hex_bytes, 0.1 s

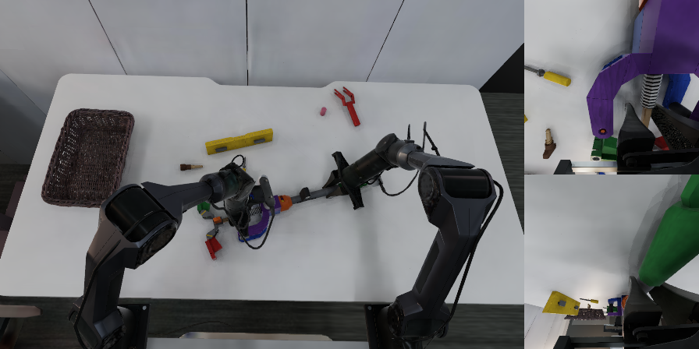R 214 882 348, -51 85 -13, 28 3 -96, 21. L -44 881 273, -3 100 -2, 28 -1 -96, 33. Camera 903, 2 91 41, 100 -3 0

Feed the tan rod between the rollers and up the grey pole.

7F5800808800800800FFF8087FC7FD805809802AAA
